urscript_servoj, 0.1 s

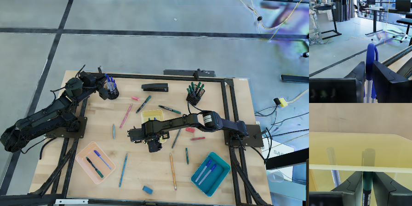R joints 9 140 115 -64 10 -93, -31 15 19, 18 3 -98, -19 98 0, 11. L joints 52 35 12 13 -1 3, 227 278 200, 78 -60 -19, -62 -79 -5, 8. Camera -298 -6 1039, 42 1 -91, 5 -100 1
servoj([0.1527, 2.4420, 2.0071, -1.1171, 0.1821, -1.6305]) # right
rq_move(221) # right
servoj([0.9066, 0.6188, 0.2121, 0.2198, -0.0173, 0.0454]) # left
rq_move(231) # left

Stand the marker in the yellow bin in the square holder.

servoj([0.1531, 2.4292, 1.9999, -1.1169, 0.1830, -1.6274]) # right
rq_move(255) # right
servoj([0.8863, 0.6595, 0.1855, 0.2586, -0.0419, 0.0622]) # left
rq_move(255) # left
